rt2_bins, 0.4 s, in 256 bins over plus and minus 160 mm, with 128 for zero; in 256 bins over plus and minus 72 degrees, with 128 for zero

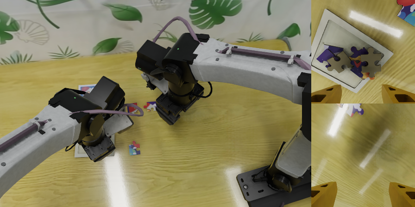R 232 -111 93, -2 -3 -100, 50 -87 2, 55. L 211 117 66, 9 7 -99, -93 -34 -11, 42. Camera -14 23 753, 38 -11 -92, -28 -96 0

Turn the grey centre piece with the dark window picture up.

0 129 129 128 128 128 129 103 127 129 115 128 128 128 141
